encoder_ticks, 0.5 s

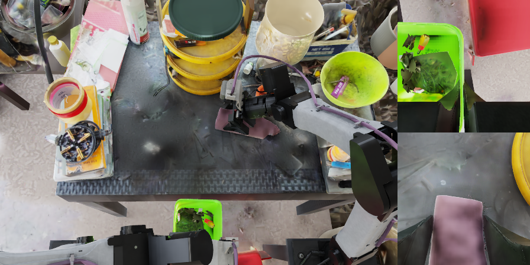R joints 22 114 69 -9 -44 -45, 374 -47 41, 12 81 -58, 99 -14 1, 62. L joints -84 66 39 -30 4 6, 18 53 75, -2 -53 -85, -100 2 0, 1. Camera 39 47 815, 35 -1 -94, -1 -100 1
2303,3344,2829,1946,1545,1535,62,1089,2801,2487,1704,2092,2114,1

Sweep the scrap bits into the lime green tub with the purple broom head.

2302,3370,2829,1939,1532,1534,23,1112,2786,2668,1531,2068,2144,0
